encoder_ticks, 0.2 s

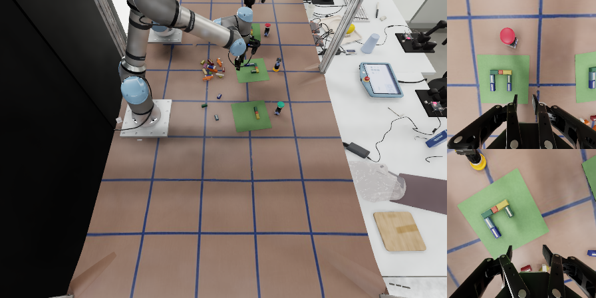R joints 111 -66 101 -125 -90 41, 508 -34 70, 0 0 -100, -35 -94 0, 67. L joints -84 -105 -104 -61 90 7, 560 298 133, 0 0 -100, -2 -100 0, 35. Camera 416 -1107 1033, 0 47 -88, 100 1 0
3310,1301,3195,622,1023,2519,67,1089,857,861,1352,3073,2124,35

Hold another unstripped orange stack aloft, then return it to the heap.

3339,1156,3400,558,1028,2926,75,1089,857,861,1352,3073,2124,34
